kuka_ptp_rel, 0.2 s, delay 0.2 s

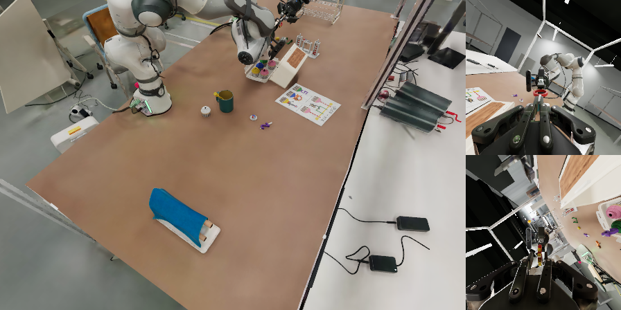R joints -32 33 70 -126 100 134 -32, 430 -4 304, -3 100 -2, -50 -4 -86, 30. L joints -14 8 -14 -138 -112 108 119, 427 72 301, 3 -100 1, -86 -2 50, 8. Camera 861 -1148 858, -32 50 -81, 86 50 -3

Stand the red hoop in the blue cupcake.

R: PTP_REL {A1 -0.25, A2 -0.57, A3 0.19, A4 -0.15, A5 -0.72, A6 0.03, A7 0.07}
R: GRIP(0.3)
L: GRIP(0.5)
